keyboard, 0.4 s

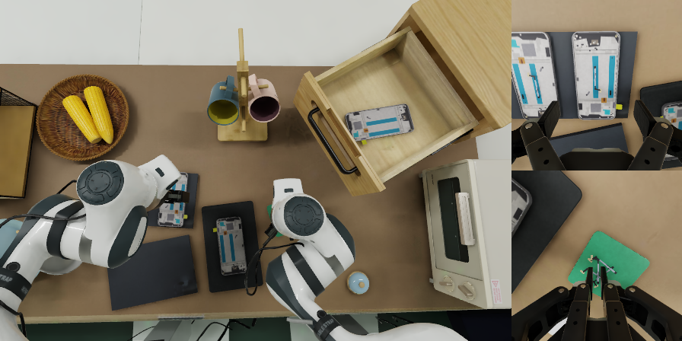R 101 827 -7, 0 100 -2, 67 1 75, 12. L -222 774 49, 0 100 0, 100 0 -7, 88. Camera 873, 3 99 16, 100 -3 0

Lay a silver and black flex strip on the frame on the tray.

R> d5 f19 s4 x1
